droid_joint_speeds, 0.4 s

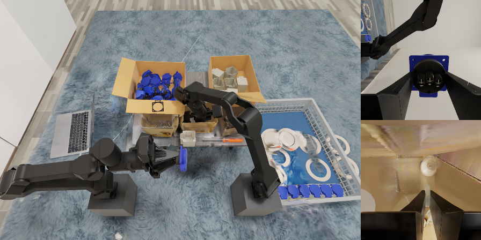R joints 41 127 97 -71 21 44, 324 -109 20, 10 -39 -91, -3 -92 39, 3. L joints -80 29 23 12 8 -91, 23 30 285, 4 -100 8, 0 8 100, 38. Camera -197 15 822, 55 0 -84, 0 -100 0

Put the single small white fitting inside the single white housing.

[-0.01, -0.03, -0.02, -0.03, 0.03, -0.01, 1.00, 0.00, 0.00, 0.00, 0.00, 0.00, 0.00, 0.64]
